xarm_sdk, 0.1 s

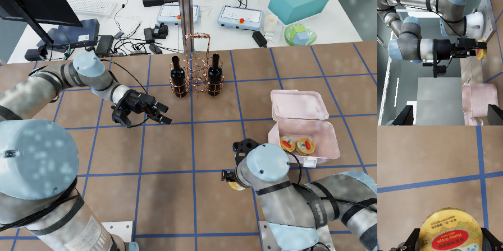R 260 -162 116, 0 0 -100, -12 -99 0, 72. L 460 74 255, -47 -89 0, 0 0 -100, 88. Camera 183 -16 789, 41 4 -91, -2 -100 -5
right.set_servo_cartesian([260.0, -162.3, 115.5, 179.9, 0.2, -7.0])
right.set_gripper_position(695)
left.set_servo_cartesian([459.6, 73.9, 254.6, -90.1, -0.2, 152.3])
left.set_gripper_position(850)

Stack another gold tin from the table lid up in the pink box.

right.set_servo_cartesian([340.9, -244.1, 144.4, 179.9, 0.2, -23.0])
right.set_gripper_position(308)
left.set_servo_cartesian([459.7, 73.7, 254.5, -90.1, -0.2, 152.3])
left.set_gripper_position(848)
